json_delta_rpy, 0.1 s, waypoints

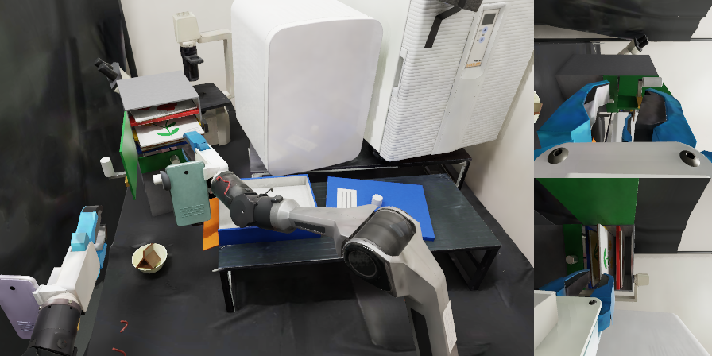R 563 129 263, 88 47 0, 0 0 100, 24. L 360 302 222, 100 8 0, 0 1 100, 40. Camera -219 32 744, 79 -9 -61, -12 -99 -1

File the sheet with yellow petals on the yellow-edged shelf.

{"right": {"position": {"x": -0.1, "y": 0.1, "z": 0.0}, "rotation": {"roll": -0.1, "pitch": -0.2, "yaw": 0.5}, "grip": 0.15}, "left": {"position": {"x": 0.4, "y": -0.2, "z": -0.3}, "rotation": {"roll": 0.0, "pitch": 0.0, "yaw": 0.3}}}
